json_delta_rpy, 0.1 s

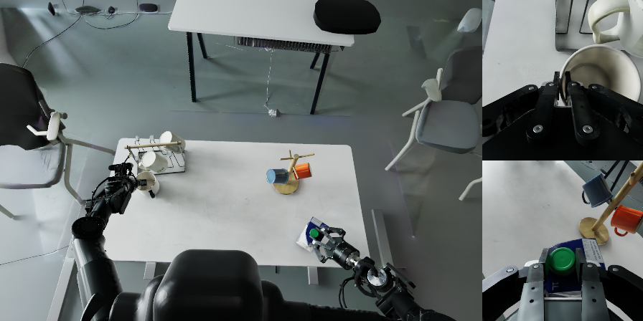R 293 -332 207, 62 53 -58, 77 -57 30, 33. L 510 426 73, 49 10 -87, 20 -98 0, 9. Camera 19 -46 1272, 47 1 -88, 6 -100 2

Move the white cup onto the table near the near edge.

{"right": {"position": {"x": -0.1, "y": 0.4, "z": 6.2}, "grip": 0.29}, "left": {"position": {"x": -2.7, "y": -0.1, "z": 6.3}, "grip": 0.02}}
